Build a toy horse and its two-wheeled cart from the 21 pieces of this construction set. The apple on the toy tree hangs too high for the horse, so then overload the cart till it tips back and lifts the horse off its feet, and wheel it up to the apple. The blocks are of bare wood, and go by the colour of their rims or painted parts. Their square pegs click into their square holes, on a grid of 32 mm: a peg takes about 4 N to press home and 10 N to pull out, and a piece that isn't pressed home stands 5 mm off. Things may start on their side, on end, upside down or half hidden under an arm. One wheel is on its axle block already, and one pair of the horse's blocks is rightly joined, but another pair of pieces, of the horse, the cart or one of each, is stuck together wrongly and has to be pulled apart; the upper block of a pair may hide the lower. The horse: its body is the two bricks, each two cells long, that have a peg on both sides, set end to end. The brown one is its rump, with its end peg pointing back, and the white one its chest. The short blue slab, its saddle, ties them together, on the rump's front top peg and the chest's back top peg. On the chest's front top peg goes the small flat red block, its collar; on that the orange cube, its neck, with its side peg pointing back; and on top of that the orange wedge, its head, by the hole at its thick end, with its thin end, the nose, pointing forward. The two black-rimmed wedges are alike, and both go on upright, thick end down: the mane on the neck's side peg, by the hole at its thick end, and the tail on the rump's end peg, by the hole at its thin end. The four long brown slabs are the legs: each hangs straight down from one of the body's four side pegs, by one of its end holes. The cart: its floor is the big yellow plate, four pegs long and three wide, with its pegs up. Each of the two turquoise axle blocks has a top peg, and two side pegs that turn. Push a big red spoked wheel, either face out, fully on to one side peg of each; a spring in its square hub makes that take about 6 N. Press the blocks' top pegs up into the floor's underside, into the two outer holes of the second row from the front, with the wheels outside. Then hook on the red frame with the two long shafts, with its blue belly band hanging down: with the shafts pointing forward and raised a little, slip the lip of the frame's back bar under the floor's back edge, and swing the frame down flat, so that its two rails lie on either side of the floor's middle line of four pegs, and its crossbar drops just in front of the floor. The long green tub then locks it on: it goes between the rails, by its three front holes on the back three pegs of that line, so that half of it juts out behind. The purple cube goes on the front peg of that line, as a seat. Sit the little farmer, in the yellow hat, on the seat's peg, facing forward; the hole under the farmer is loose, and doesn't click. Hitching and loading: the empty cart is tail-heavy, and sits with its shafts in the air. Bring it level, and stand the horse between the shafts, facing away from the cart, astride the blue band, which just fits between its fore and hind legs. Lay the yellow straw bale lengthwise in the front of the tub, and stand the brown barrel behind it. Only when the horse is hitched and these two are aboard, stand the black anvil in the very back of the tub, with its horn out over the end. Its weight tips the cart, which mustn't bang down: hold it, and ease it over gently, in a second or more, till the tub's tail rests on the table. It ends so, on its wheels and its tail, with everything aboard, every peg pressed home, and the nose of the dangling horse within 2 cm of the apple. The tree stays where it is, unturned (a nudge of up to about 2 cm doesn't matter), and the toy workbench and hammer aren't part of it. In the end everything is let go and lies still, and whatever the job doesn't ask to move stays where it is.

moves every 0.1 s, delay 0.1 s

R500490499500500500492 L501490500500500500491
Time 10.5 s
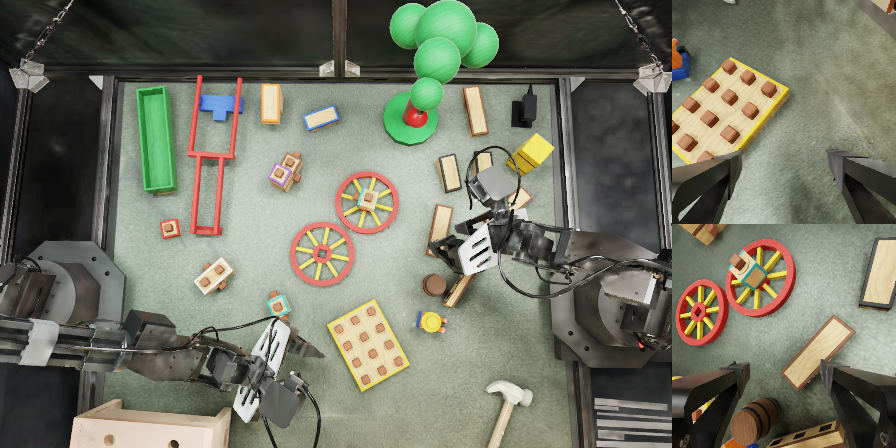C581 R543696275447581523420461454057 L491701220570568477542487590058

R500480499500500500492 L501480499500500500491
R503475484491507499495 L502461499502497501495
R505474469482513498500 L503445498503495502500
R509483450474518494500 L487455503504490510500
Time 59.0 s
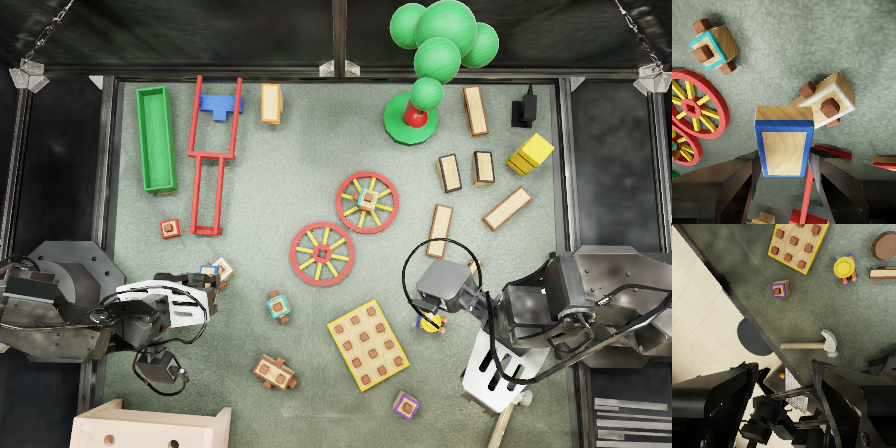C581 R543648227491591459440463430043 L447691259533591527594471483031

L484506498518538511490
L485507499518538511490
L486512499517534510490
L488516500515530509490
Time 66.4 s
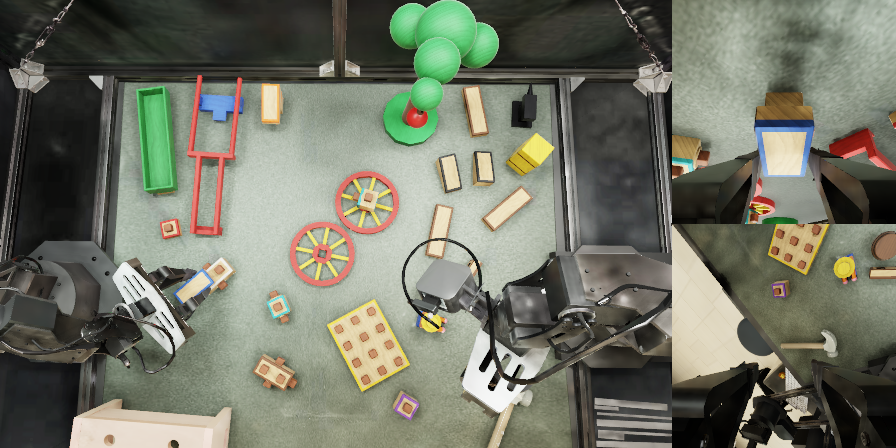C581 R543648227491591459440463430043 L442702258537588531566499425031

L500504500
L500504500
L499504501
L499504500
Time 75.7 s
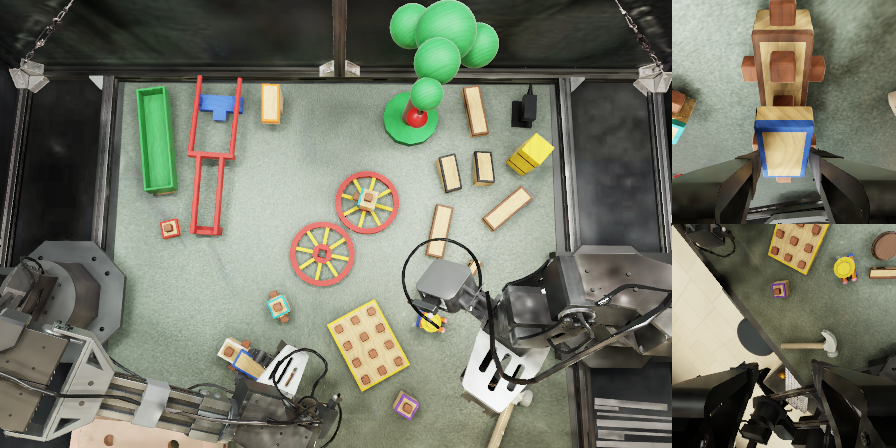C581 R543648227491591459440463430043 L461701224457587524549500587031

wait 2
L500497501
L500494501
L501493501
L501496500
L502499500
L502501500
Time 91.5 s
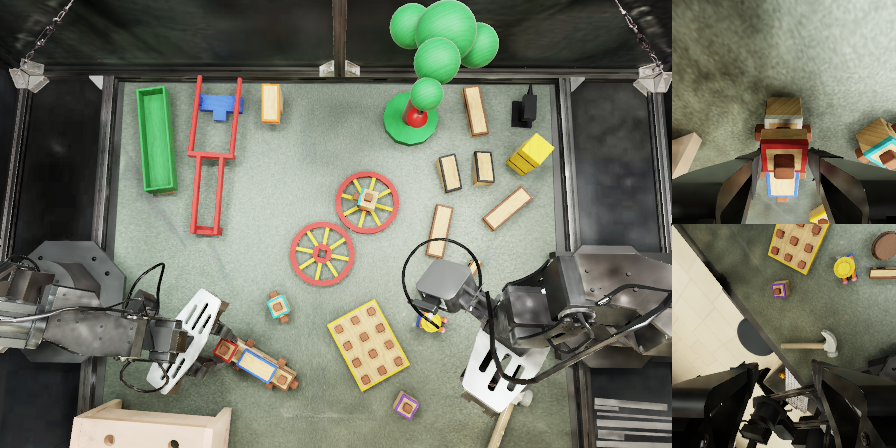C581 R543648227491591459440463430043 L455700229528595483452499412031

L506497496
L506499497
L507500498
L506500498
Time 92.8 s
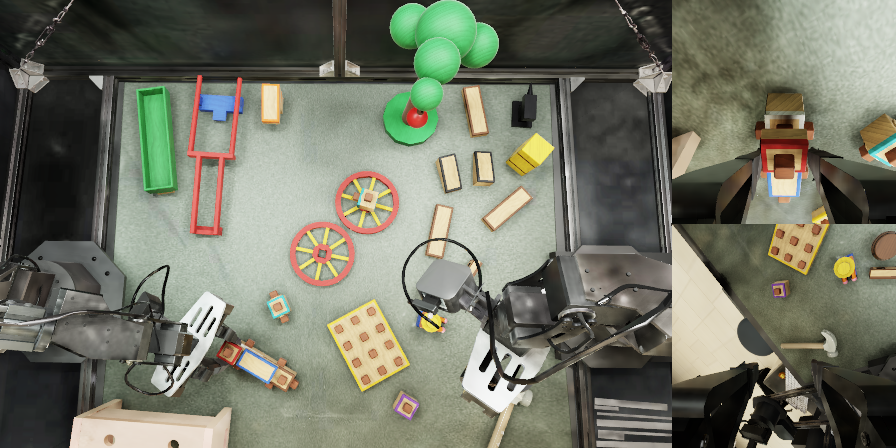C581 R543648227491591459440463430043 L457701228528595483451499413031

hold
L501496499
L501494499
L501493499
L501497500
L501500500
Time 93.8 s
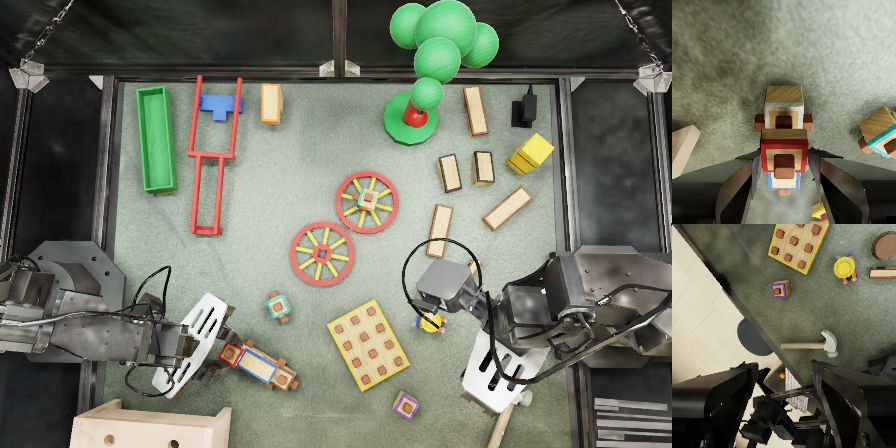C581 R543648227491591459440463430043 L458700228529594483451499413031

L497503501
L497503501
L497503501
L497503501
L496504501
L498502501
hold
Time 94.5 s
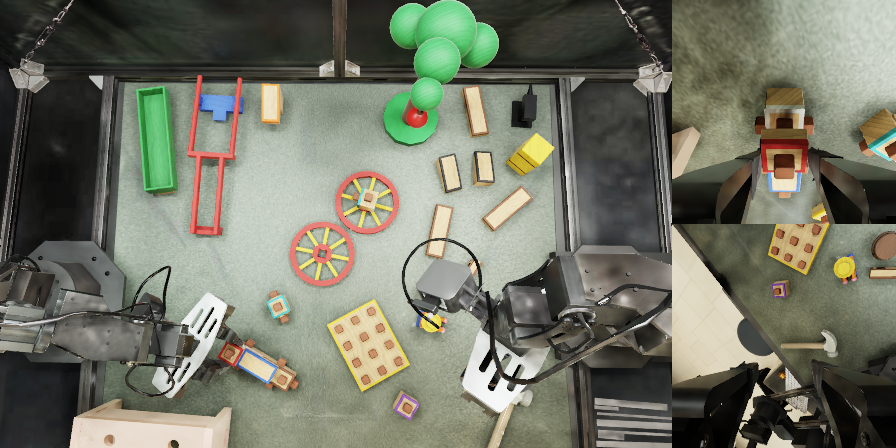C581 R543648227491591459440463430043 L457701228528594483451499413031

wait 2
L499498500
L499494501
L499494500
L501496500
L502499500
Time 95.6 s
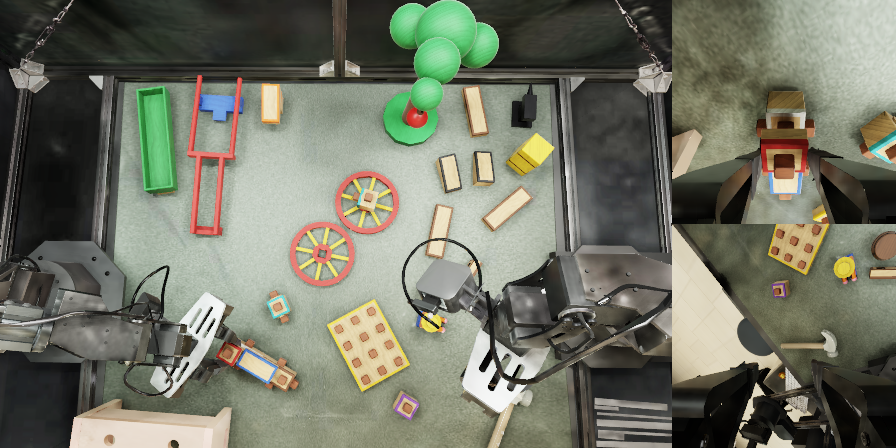C581 R543648227491591459440463430043 L457701228528594483451499413031

hold
hold
L500502500
L500504500
L500505500
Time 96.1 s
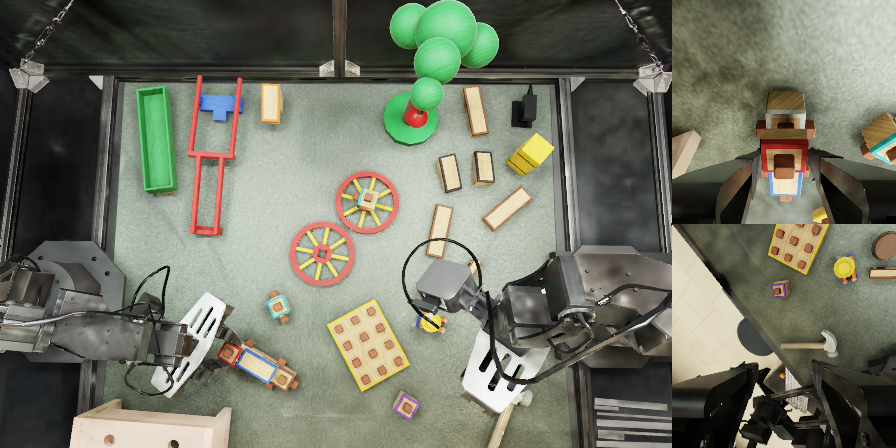C581 R543648227491591459440463430043 L457701228528594483451499413031

L500505501
L500505501
L500505500
L499506501
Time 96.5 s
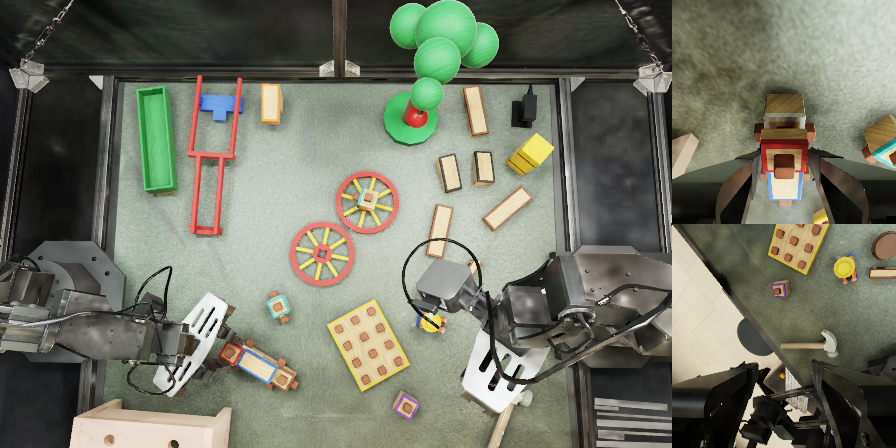C581 R543648227491591459440463430043 L457703228528594483451499413031

L499506501
L497506501
L496507501500501501490
L495506502
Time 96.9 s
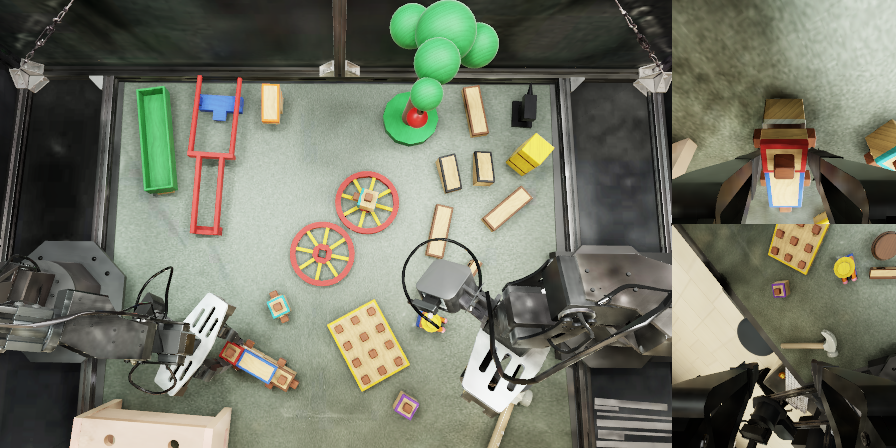C581 R543648227491591459440463430043 L457704228529594483450499413031

L494506502501500503490
L492508503501500504490
L492508503501500504490
L492508503501500504490
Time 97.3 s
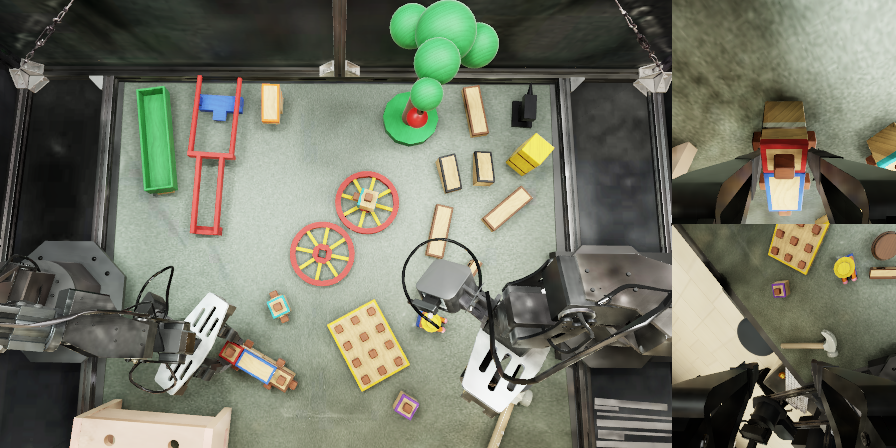C581 R543648227491591459440463430043 L456705228528594483450499413031

L500500500500500500490
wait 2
L498502500
L498503500500501501490
L498502501500503501490
L497503501
L497503501
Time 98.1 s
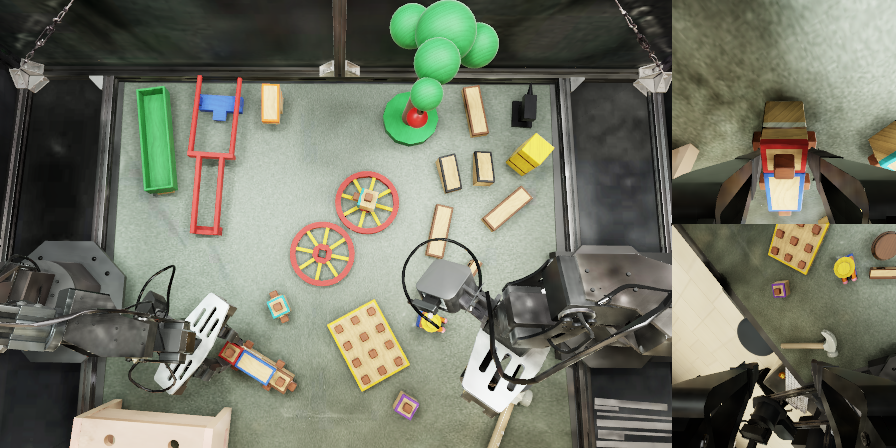C581 R543648227491591459440463430043 L456705228528594482448499415031

L498503502500497502490
L497503502500494502490
L498502502501495501490
L497503501
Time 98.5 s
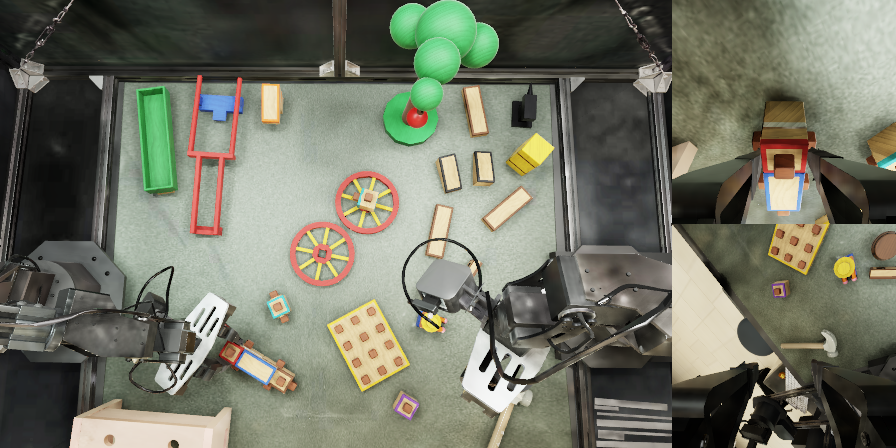C581 R543648227491591459440463430043 L457705228529594483451499413031

L497503501501501501490
L497503501500502501490
L497503501
L498503501
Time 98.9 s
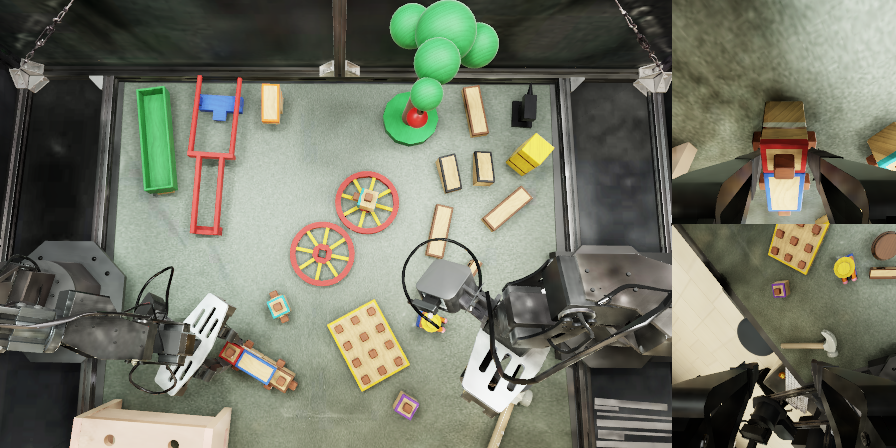C581 R543648227491591459440463430043 L457705228529594483450499414031

L497503501
L497502501
L497502501
L497503501
L497503501
L498502501
L497503501
L498502501
L498502501500500501525
L498502501500500502525
L498501501500500501520
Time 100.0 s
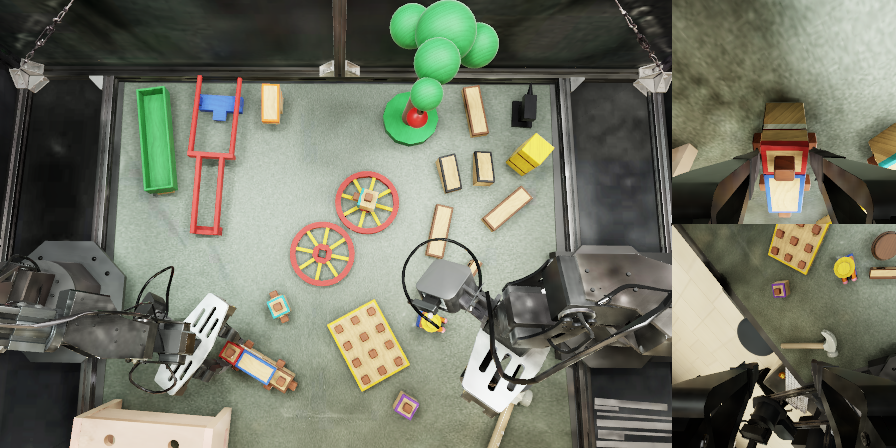C581 R543648227491591459440463430043 L456706228528595483450499414042

hold
L502499501
L502498501
hold
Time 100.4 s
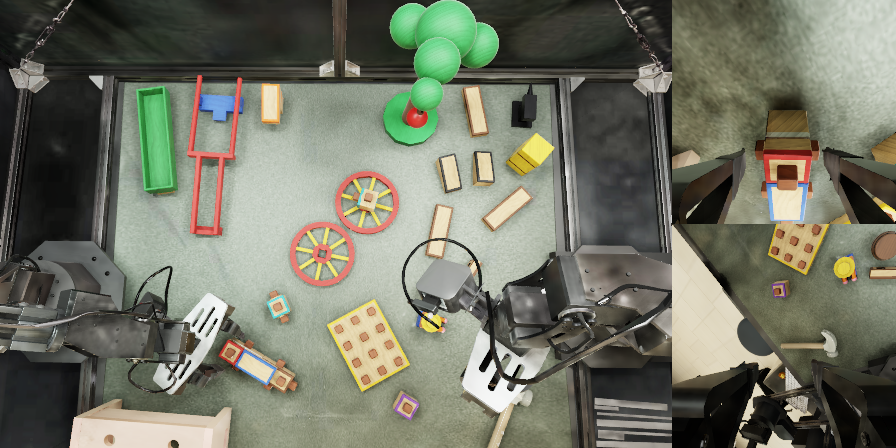C581 R543648227491591459440463430043 L455706228527595483450498414053

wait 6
R506502513505494503500 L501492500
R513505525511488506500 L500484500
R520516543518481509500 L502472502501504499500
R523527556523476510500 L504466504503507498500
R523534563526472508500 L507465512507519496500
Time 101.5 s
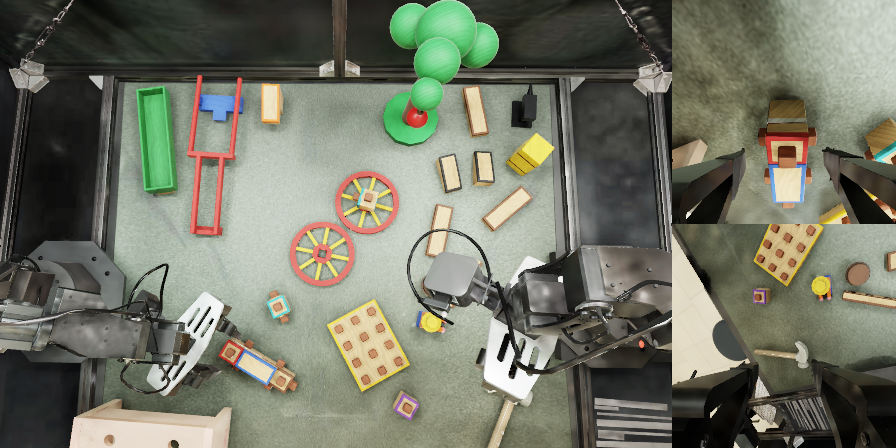C581 R549652239489596475462472412043 L455699228526595483446499416053

R522536565527471505500 L509467517511530494500
R521537564526470501500 L510470523514535493500
R520535564525469498500 L510473525515537494500
R519533562524468495500 L510476526515537495500
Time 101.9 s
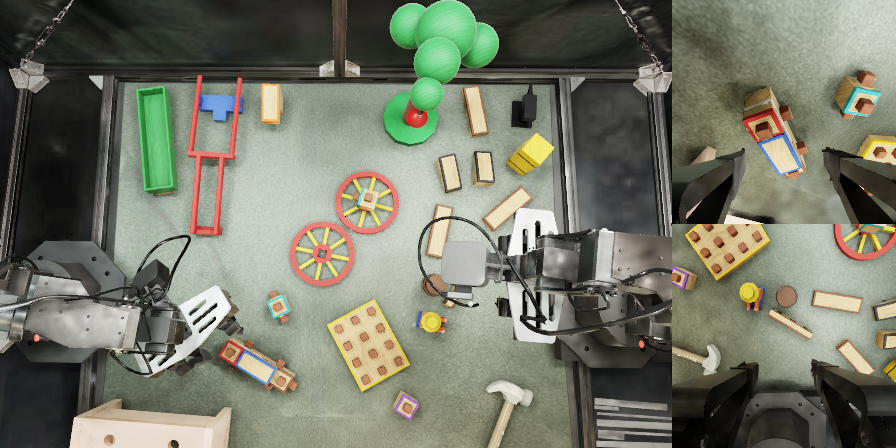C581 R556665260490599502502502400043 L457689235526596487417516447053

R518531559523467493500 L510478527515537495500
R518529555521467490500 L511479529515537496500
R516527553520467488500 L511479530515538496500
R515526550518466486500 L511481532515538497500
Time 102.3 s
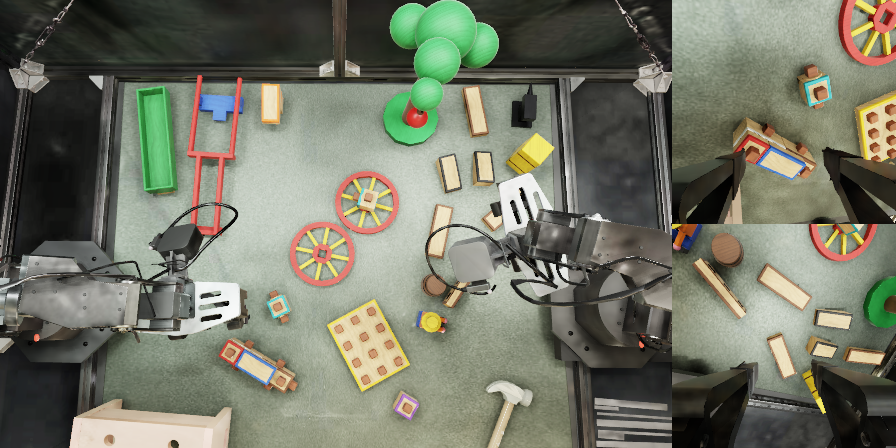C581 R562675280494597525544525414043 L459682244526596492403526497053

R514527547516466484500 L511483533515537498500
R512528542514466482500 L510485534515537499500
R511528539513465481500 L510486536515538500500
R508530535510465480500 L511487538515538501500
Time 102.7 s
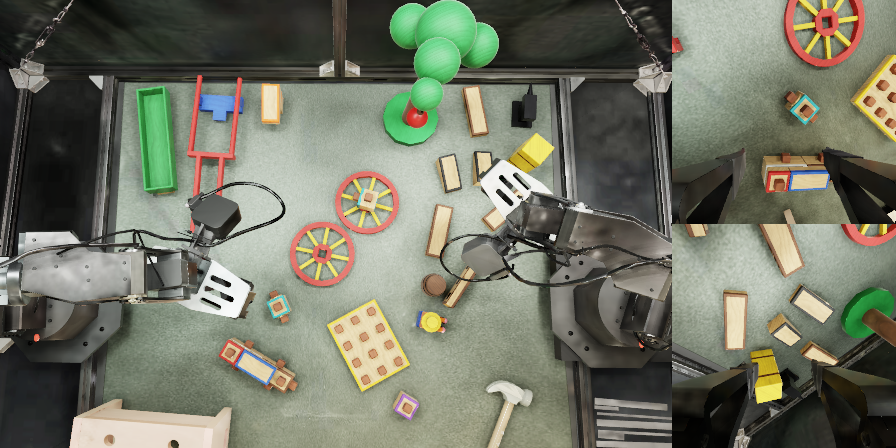C581 R566683295499592540581524447043 L461677255525597497415523548053

R507531532508465480500 L511487539514538501500
R505537526506466481500 L511488540514537502500
R505541521503468482500 L511489541514537502500
R504540511501480487500 L511490542513538503500
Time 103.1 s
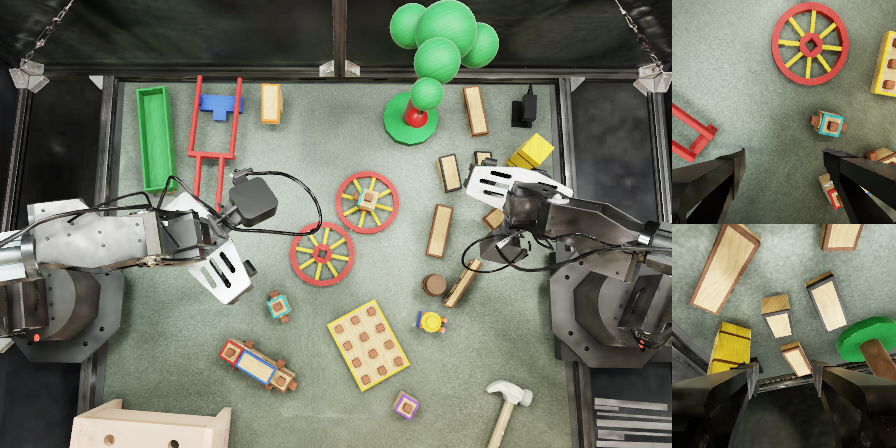C581 R567695305500588547599506488043 L463674269522598503449509585053

R505537505500490493500 L511491543512538504500
R504524500500496497500 L510493545512538505500
R504512499 L510494546512538505500
R506505499 L510496547511538505500
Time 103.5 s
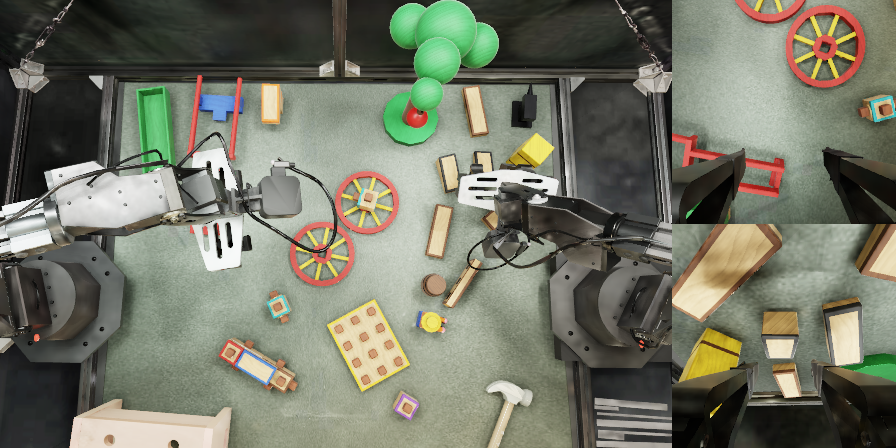C581 R566703307500588548600502497043 L465673284518598507498493600053

R506503499 L510497549510538506500
R506503499 L510500550509538506500
R506503500 L509502550509538507500
R504502500 L508504552508537507500
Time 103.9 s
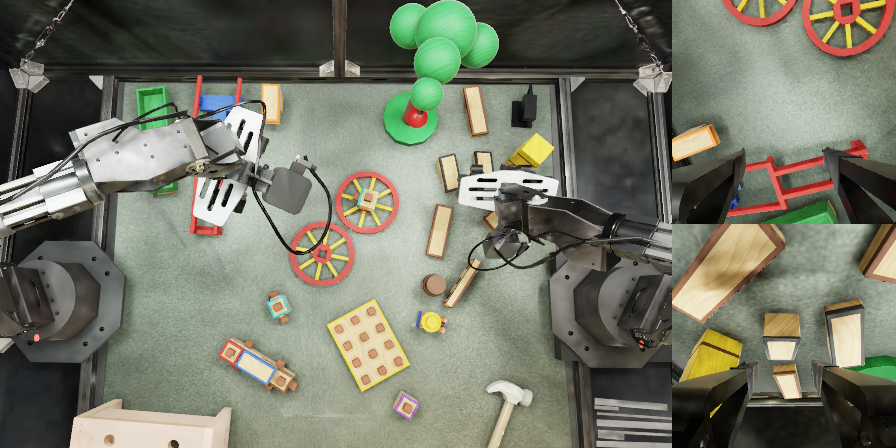C581 R567703307500588548600501497043 L467674301513599511548484586053

R503502500 L507506552507537508500
L505511553506538508500
L505514554506538508500
L503520555505538509500
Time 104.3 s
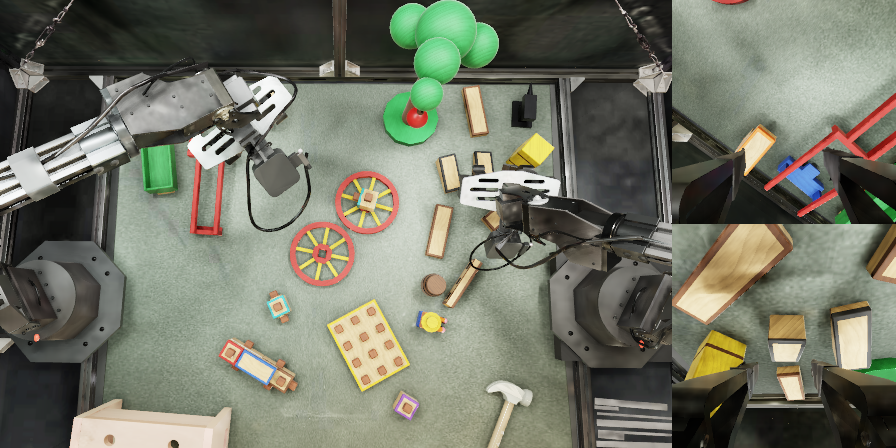C581 R568704307501588548600501497043 L468678316507599513582487556053

L503523556504538509500
L501530552503535509500
L500535549502532508500
L501532532502520504500
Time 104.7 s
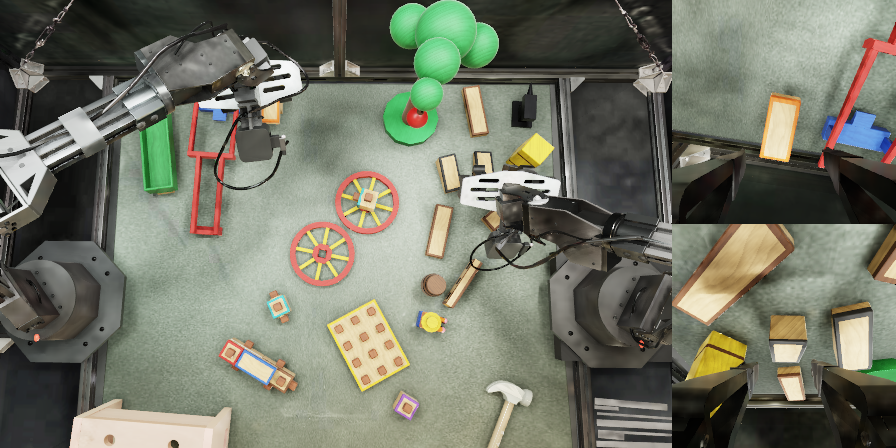C581 R568704307501588548600500497043 L468691337500599514600499506053

L502528517502509501500
L505514507502503499500
L504505501
L502500498
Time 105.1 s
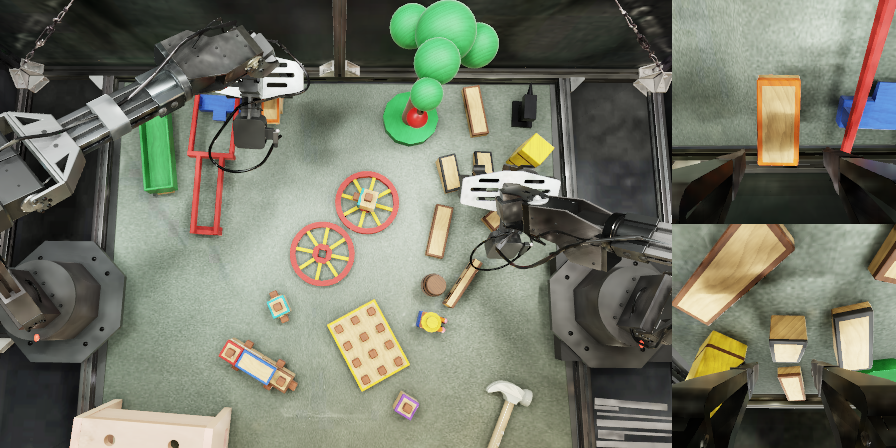C581 R568704307501588548600500497043 L468698341500599515600500499053

L502498499
L502498499
L502498498
L501498499
L502498499
L501498499
L502498500
L501498500
L501498499
L501498500
L501498499
L501498499
L501498500
L501498499
L501498499
L501498500
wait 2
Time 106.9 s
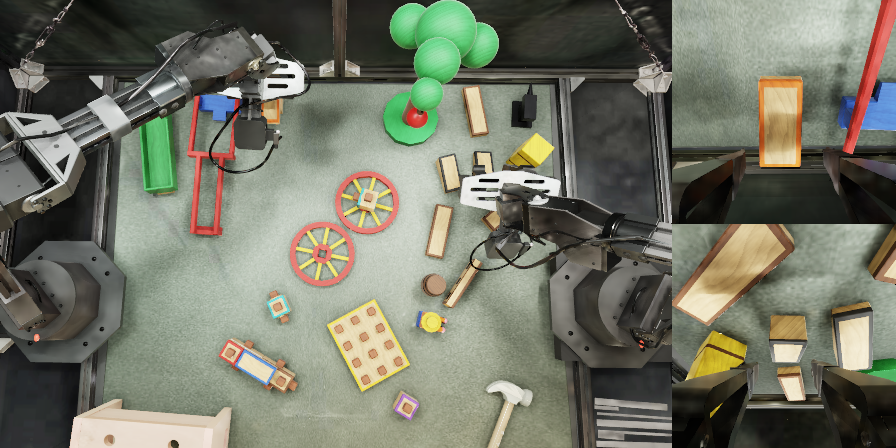C581 R568704307501588548600501497043 L468698341500599515600500498053

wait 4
R500504499 L501503501
R498508499 L502506503
R499512499 L502511503
R501513498 L501516503
R501513498 L500521501
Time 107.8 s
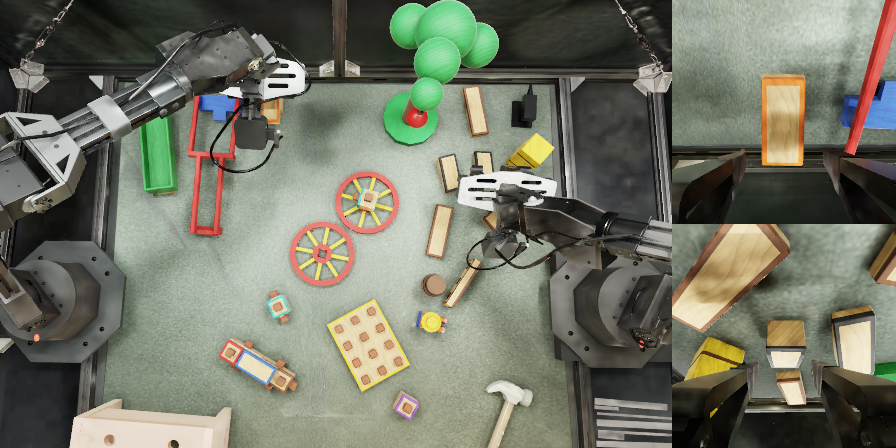C581 R568707307501588548600501495043 L469699342502599516600499498053

R500513498 L499524500
R501511498 L498526499
R500508498 L498524499
R501505498 L497521499
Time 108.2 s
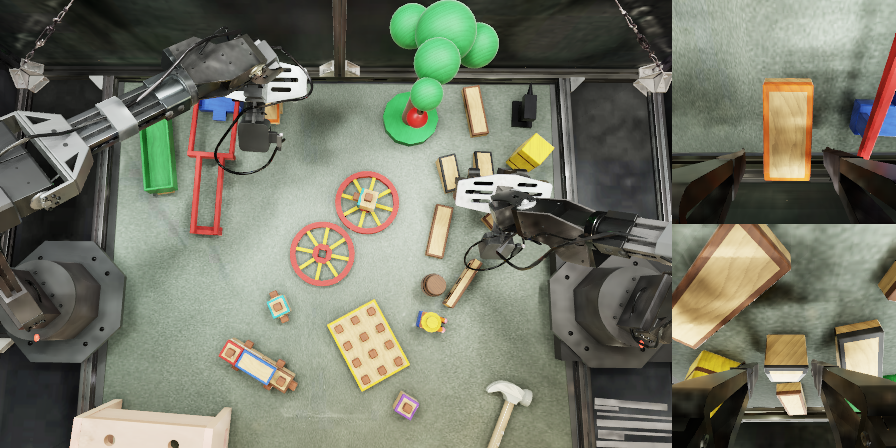C581 R568711307501588548600501496043 L470704342502599517600498498053

R501503498 L497519499
R500502499 L497519499
R501502498 L497520499
R501502498 L497518499
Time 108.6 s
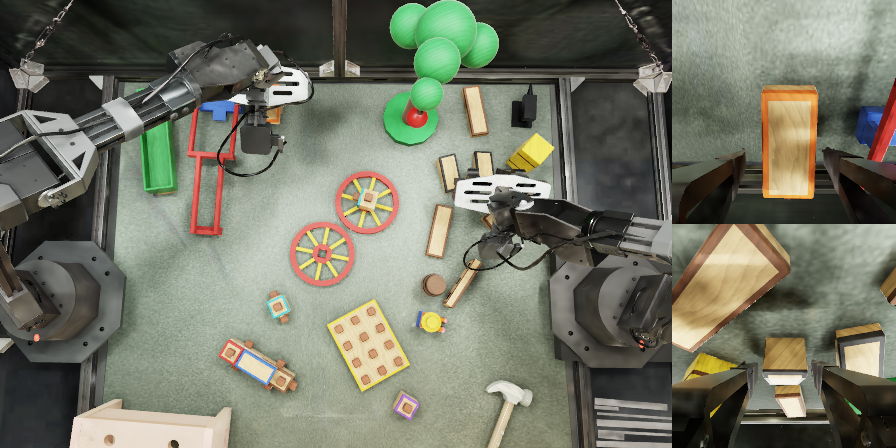C581 R567711307501588548600501496043 L470707342502599517600498498053

L496517499
L496517498
L496514499
L496513499
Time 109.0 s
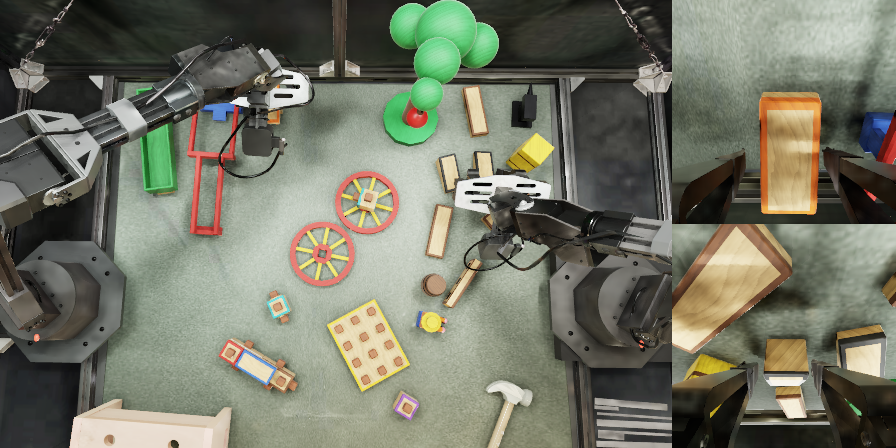C581 R568711307501588548600501496043 L470709342502599517600498497053

L496510500
L497510499
L497510499
L497508499
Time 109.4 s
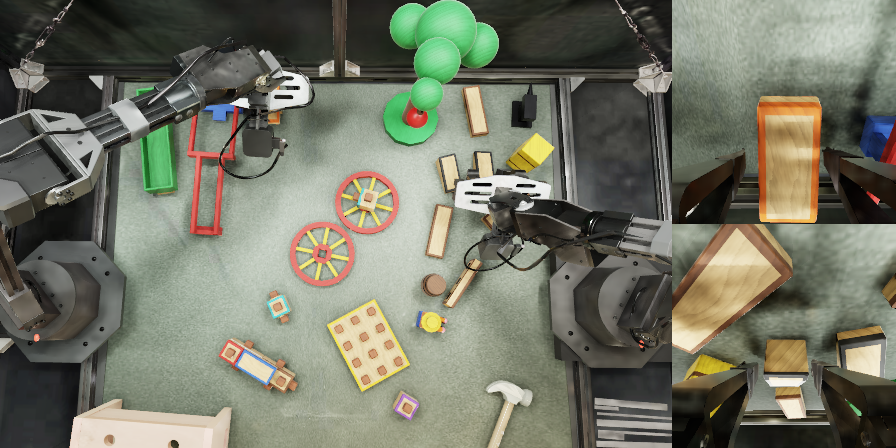C581 R568711307501588548600501496043 L470711342501599516600499498053

L498504499
L499502500
hold
hold
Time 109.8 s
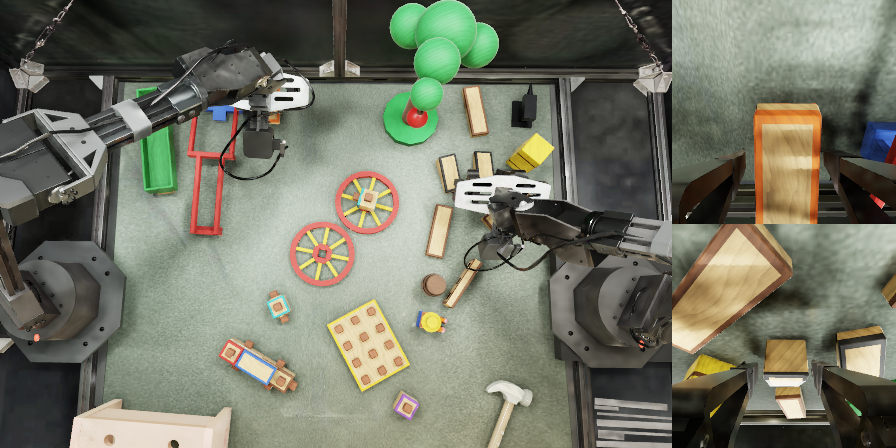C581 R567711307501588548600501496043 L469712342501599516600500498053

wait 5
R500500500500500500460 L500500500500500500460
R500499500500500500460 L500500500500500500460
R500499500500500499470 L499500501500500500460
R500499500500500500470 L500500500500500500470
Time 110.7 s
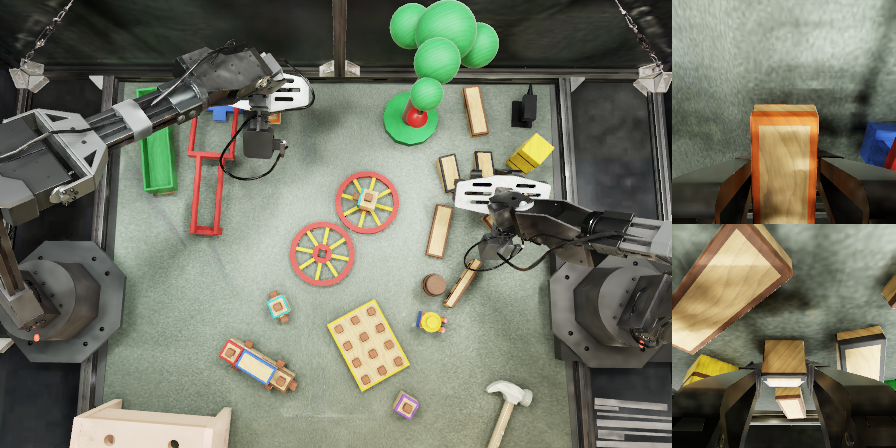C581 R568711307501588548600501497031 L469712342501599516600500498031

R500500499500500500470 L499500501500500500470
L500500500500500500470
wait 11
L499492500
L499483501
L502474501504503497490
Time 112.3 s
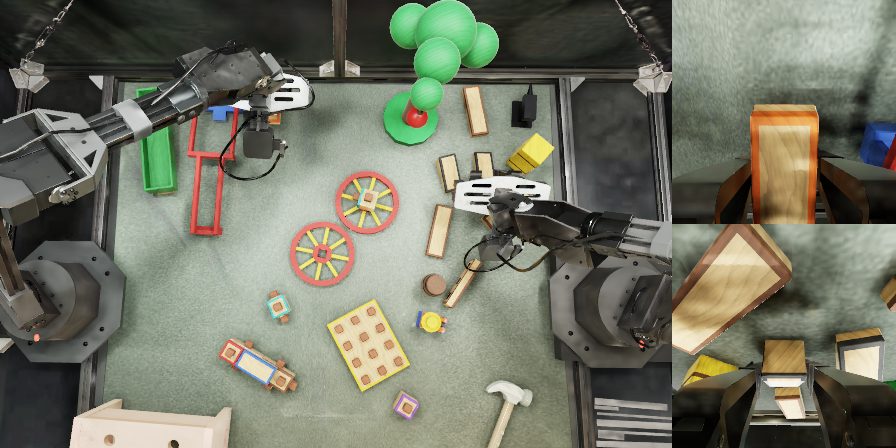C581 R567711306501588548600500497031 L469712341500599515600501498031

L506465503508507494490
L517466502516515488490
L523473500522521485490
L535477495525526482490
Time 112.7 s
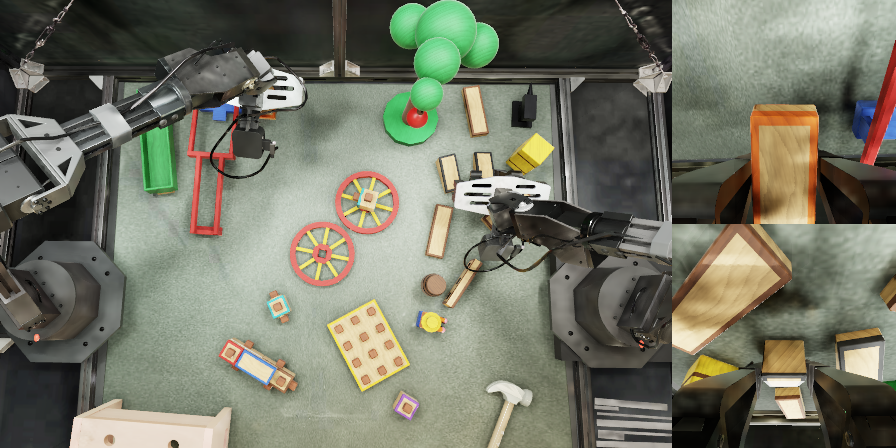C581 R567711306501588548600500497031 L471704342512595528599492485031

L542476490525528481490
L549472484525529480490
L553469478524530479490
L556464469523532478490
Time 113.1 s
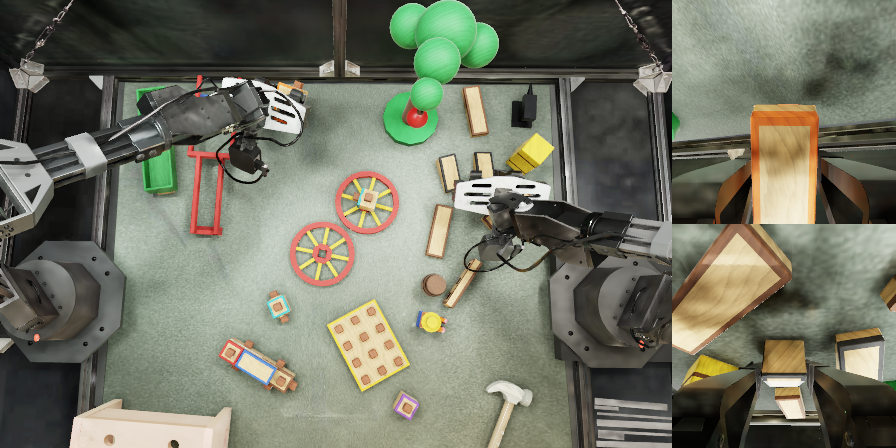C581 R567711306501588548600500497031 L485698338544579544584481450031

L559460462522532476490
L557457455520531475490
L556455449518531475490
L551455443516530476490
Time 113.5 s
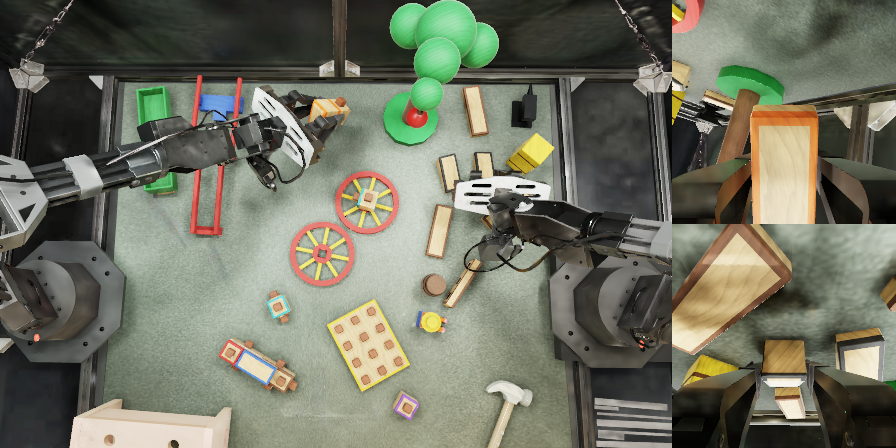C581 R567711306501588548600500497031 L504686325577552537554477419031

L547455440514530476490
L540459439512529477490
L536465438510528478490
L531468436509527479490
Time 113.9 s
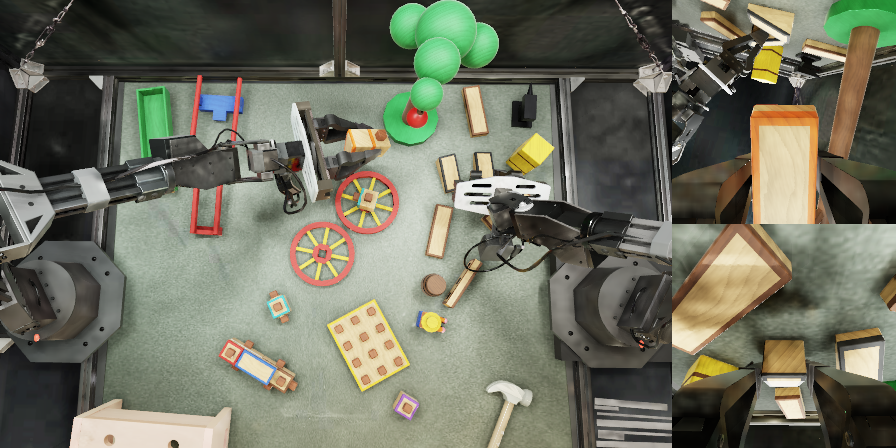C581 R567711306501588548600500497031 L518672305596524513518481404031

L529467434508528478490
R500492500 L526465431507529477490
R501483500 L523464428507531475490
R498469499501498500490 L518468425506533474490
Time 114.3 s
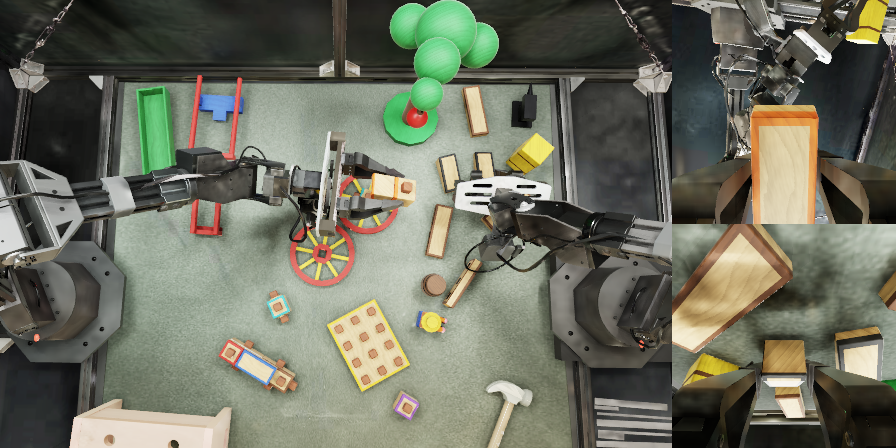C581 R568709306501588547600500497031 L526663283598500481481489403031

R494459497503497500490 L514470423505534474490
R483446489504492499490 L508482434504530478490
R471437480504485498490 L505491445504526481490
R463435472502481497490 L503496467502516488490
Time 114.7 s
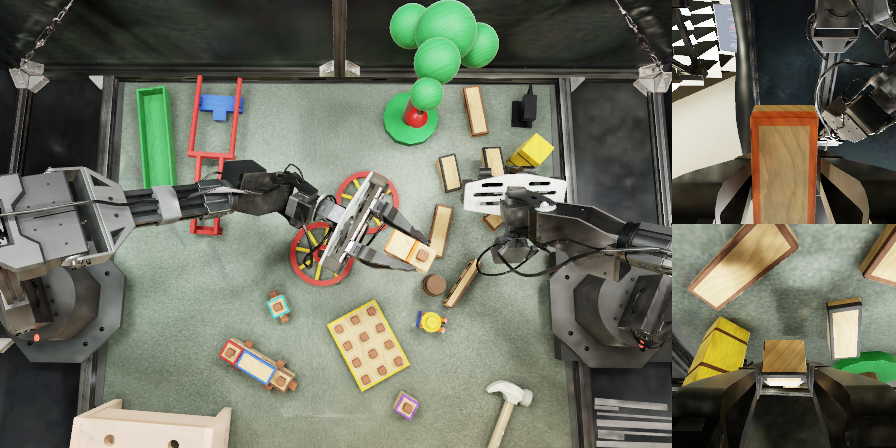C581 R565693303499586550600497507031 L529659260582478447446502416031

R461436469501480497490 L501495484501507493490
R462439467499480497490 L501492494501502496490
R463441466498479497490 L501492497501501497490
R464443465497479498490 L501492497500501497490
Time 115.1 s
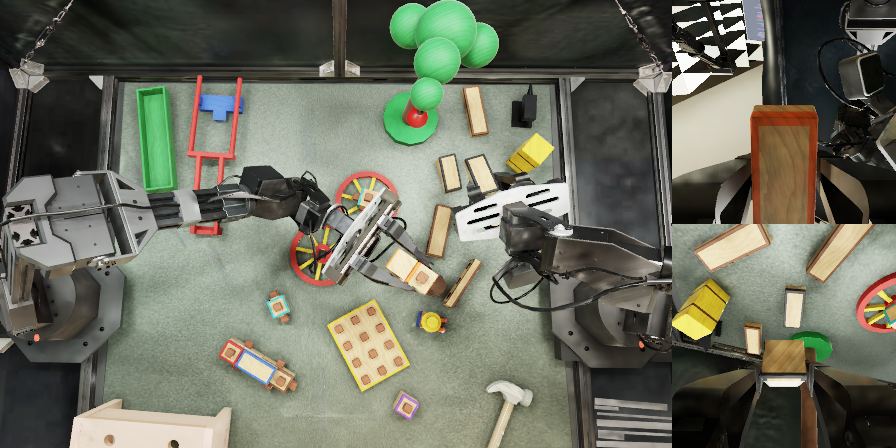C581 R553673292492587549594491532031 L529659257578476442442504419031

R465443463496478499490 L501492496500501497490
R465442460495476498490 L501493497
R465440457495474499490 L501496498
R466443455495473499490 L501498499
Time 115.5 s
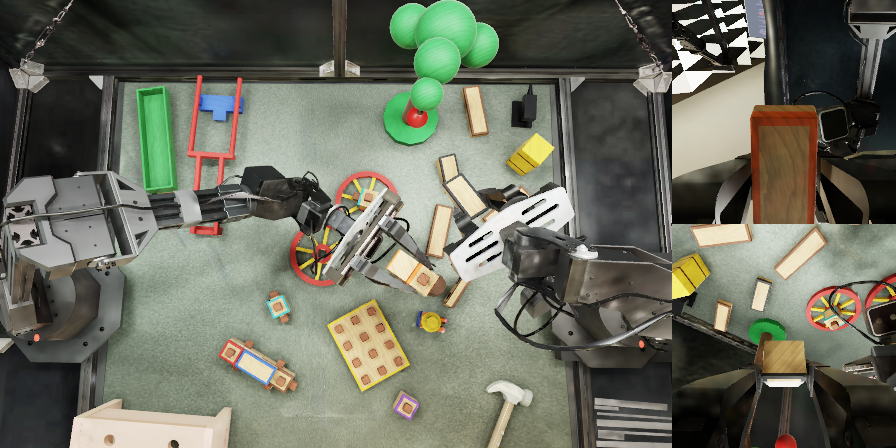C581 R543653280482590540581490558031 L529658256577475442441505419031

R467446454495472499490 L500498499
R474470464496478499490
R481493475497485500490
R489502487498492500490
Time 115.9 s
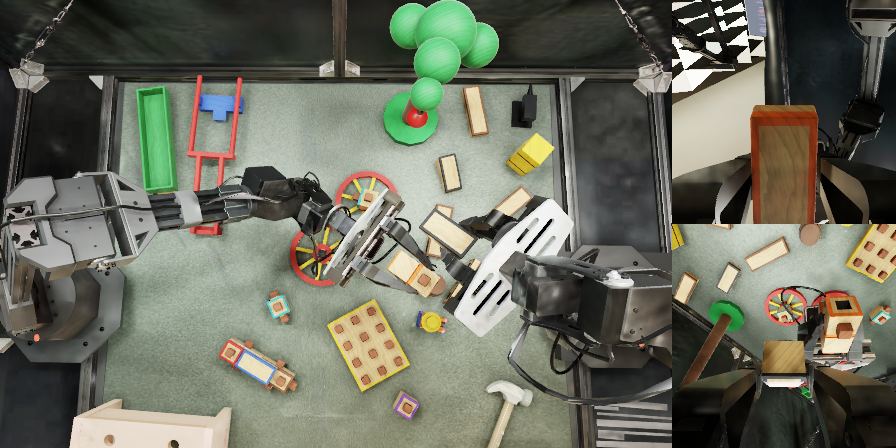C581 R535643268475592530562492578031 L529657256577474442441506419031

R493500493500496501490
R495499497
R496499497
R496499498
